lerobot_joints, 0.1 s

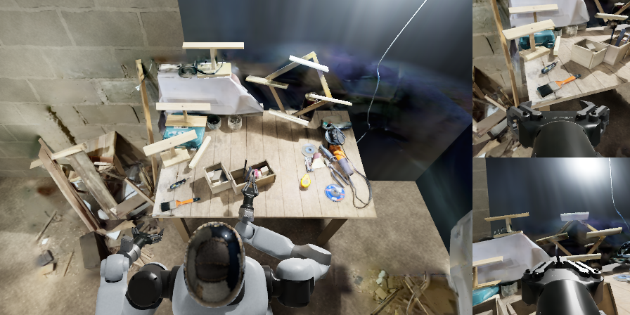R joints -43 62 -42 93 21 28 75, 568 -131 183, 95 -19 26, -14 -97 -19, 6. L joints 128 -70 -75 -136 -28 32 31, 309 347 130, 79 -21 -58, -27 -96 -2, 102. Camera -146 -48 1369, 56 0 -83, 0 -100 0
{"right_j1.pos": -42.7, "right_j2.pos": 61.7, "right_j3.pos": -41.6, "right_j4.pos": 93.2, "right_j5.pos": 20.6, "right_j6.pos": 27.6, "right_j7.pos": 74.5, "right_grip.pos": 6, "left_j1.pos": 127.7, "left_j2.pos": -70.3, "left_j3.pos": -75.0, "left_j4.pos": -135.6, "left_j5.pos": -28.3, "left_j6.pos": 31.6, "left_j7.pos": 30.9, "left_grip.pos": 100}

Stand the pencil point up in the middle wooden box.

{"right_j1.pos": -44.9, "right_j2.pos": 62.6, "right_j3.pos": -39.1, "right_j4.pos": 91.9, "right_j5.pos": 19.4, "right_j6.pos": 28.1, "right_j7.pos": 72.4, "right_grip.pos": 0, "left_j1.pos": 127.7, "left_j2.pos": -70.3, "left_j3.pos": -75.0, "left_j4.pos": -135.6, "left_j5.pos": -28.3, "left_j6.pos": 31.6, "left_j7.pos": 30.9, "left_grip.pos": 100}
